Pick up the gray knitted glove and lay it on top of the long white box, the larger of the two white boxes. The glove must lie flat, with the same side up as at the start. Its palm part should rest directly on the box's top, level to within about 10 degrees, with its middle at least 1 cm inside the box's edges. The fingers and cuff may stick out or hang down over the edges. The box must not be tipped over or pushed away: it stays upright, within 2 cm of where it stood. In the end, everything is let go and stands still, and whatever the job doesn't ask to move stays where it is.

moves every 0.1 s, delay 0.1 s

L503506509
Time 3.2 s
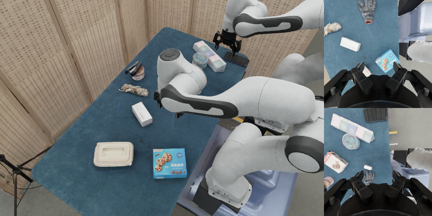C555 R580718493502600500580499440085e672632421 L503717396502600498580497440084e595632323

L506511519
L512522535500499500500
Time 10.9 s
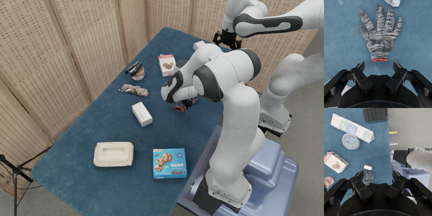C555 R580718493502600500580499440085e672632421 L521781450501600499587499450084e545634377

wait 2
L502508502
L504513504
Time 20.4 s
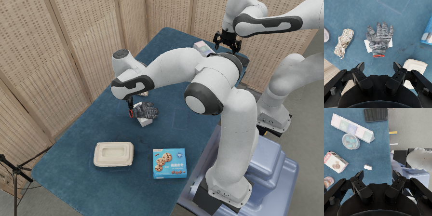C555 R580718493502600500580499440085e672632421 L453751434500600498527498404085e534634367

hold
hold
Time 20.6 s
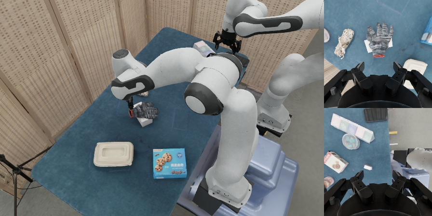C555 R580718493502600500580499440085e672632421 L453751435500600498527498404085e534634367

hold
hold
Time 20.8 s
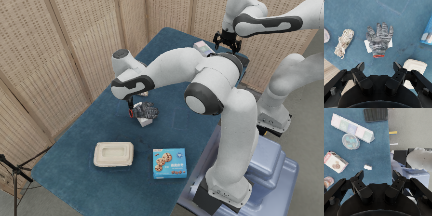C555 R580718493502600500580499440085e672632421 L453751435500600498527498404085e534634367

hold
hold
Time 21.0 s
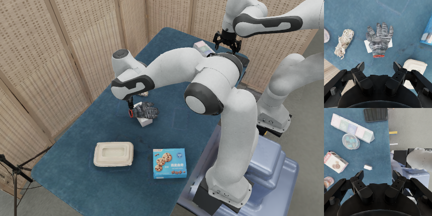C555 R580718493502600500580499440085e672632421 L453751434500600498527498404085e535634367

hold
hold
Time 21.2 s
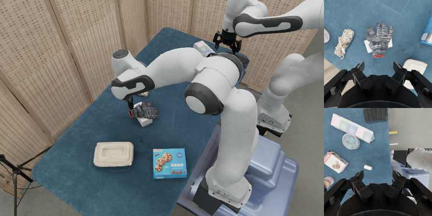C555 R580718493502600500580499440085e672632421 L453751434500600498527498404085e535634367

hold
hold
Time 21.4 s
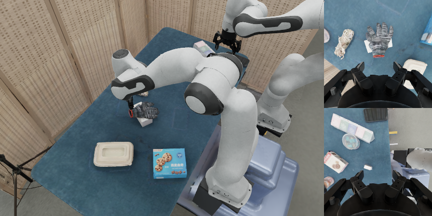C555 R580718493502600500580499440085e672632421 L453751434500600498527498404085e535634367

hold
hold
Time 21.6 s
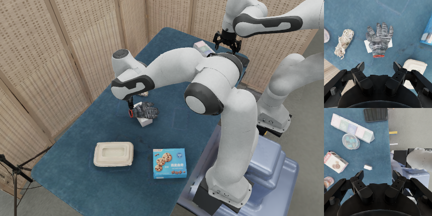C555 R580718493502600500580499440085e672632421 L453751434500600498527498404085e535634367

done
